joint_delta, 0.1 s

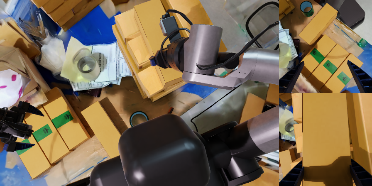R joints -1 -140 -41 -128 58 -64 152, 336 -188 411, 43 -1 -90, -2 -100 0, 83. L joints 27 150 -3 -90 -5 -77 59, 284 331 296, -27 -39 -88, -82 58 0, 101. Camera 107 1 1145, 19 -7 -98, -37 -93 0

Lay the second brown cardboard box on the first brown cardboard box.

R517450462558458498470489 L500500500500500500500501
